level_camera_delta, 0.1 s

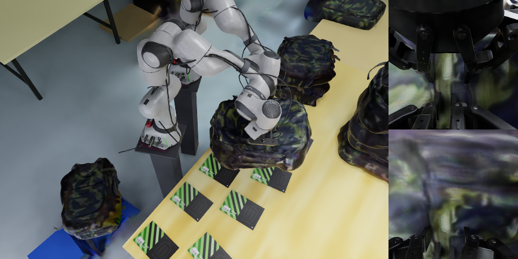R 264 1144 794, 5 93 36, -99 0 13, 47. L 273 1142 830, -6 93 -37, -99 0 14, 17. Camera 1517, -3 81 58, 100 4 0

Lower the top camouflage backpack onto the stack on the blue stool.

R500500504501501500459 L498499500500500500484
